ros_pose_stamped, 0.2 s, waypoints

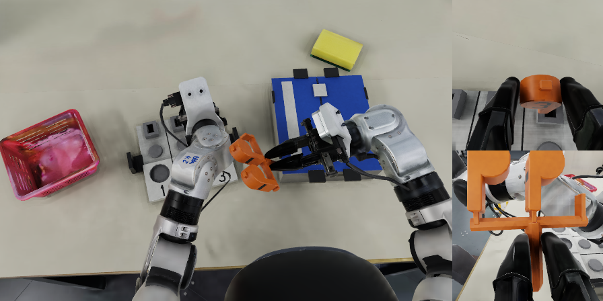R 285 -28 172, -20 97 -16, 98 20 -3, 14. L 453 99 76, 83 21 -51, 25 -97 1, 30. Camera 76 54 682, 41 -2 -91, -4 -100 0
right_pose: {position: {x: 0.2846, y: -0.0281, z: 0.1721}, orientation: {x: -0.490, y: -0.583, z: -0.400, w: 0.510}}
right_gripper: {position: 0.0141}
left_pose: {position: {x: 0.4528, y: 0.0992, z: 0.0759}, orientation: {x: -0.863, y: -0.114, z: -0.490, w: 0.056}}
left_gripper: {position: 0.0300}

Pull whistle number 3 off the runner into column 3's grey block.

right_pose: {position: {x: 0.2848, y: -0.0279, z: 0.1721}, orientation: {x: -0.489, y: -0.583, z: -0.400, w: 0.510}}
right_gripper: {position: 0.0000}
left_pose: {position: {x: 0.4516, y: 0.0960, z: 0.0733}, orientation: {x: -0.863, y: -0.102, z: -0.490, w: 0.065}}
left_gripper: {position: 0.0000}
